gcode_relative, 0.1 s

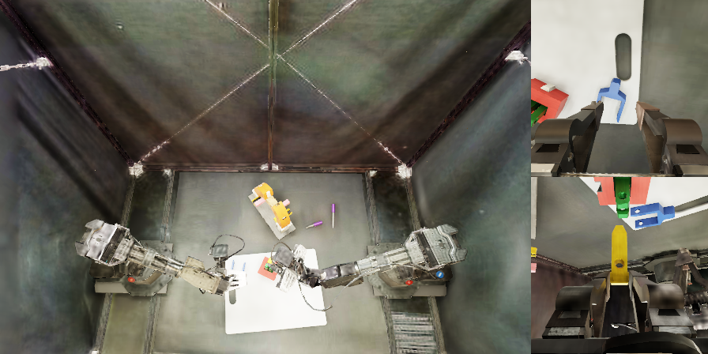R -2 -4 170, 35 71 -62, -90 44 0, 18. L -60 144 107, 18 -7 -98, -8 99 -9, 35. Camera -210 14 1247, 44 1 -90, 1 -100 0

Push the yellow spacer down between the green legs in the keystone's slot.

T1 G91 G1 X-0.5 Y0.0 Z-0.1 A0.0 B0.0 C0.0 S6.0
T2 G91 G1 X-1.1 Y-0.4 Z-3.0 A0.6 B-0.7 C-1.2 S35.8
